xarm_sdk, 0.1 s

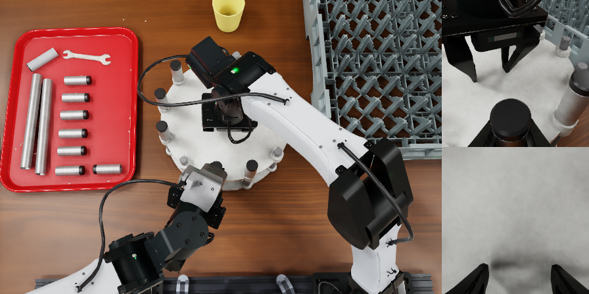R 330 22 119, 10 9 -99, 1 -100 -9, 47. L 215 43 163, 84 -41 -35, -45 -89 -2, 22. Camera 27 36 915, 30 -1 -95, -1 -100 0
right.set_servo_cartesian([330.0, 22.5, 118.7, -174.8, -5.7, -0.1])
right.set_gripper_position(435)
left.set_servo_cartesian([214.8, 43.3, 162.7, -176.0, -69.2, -30.5])
left.set_gripper_position(199)

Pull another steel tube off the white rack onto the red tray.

right.set_servo_cartesian([323.0, 12.8, 90.8, -177.8, -2.6, 0.2])
right.set_gripper_position(444)
left.set_servo_cartesian([223.1, 35.9, 204.4, -187.4, -74.5, -18.6])
left.set_gripper_position(96)
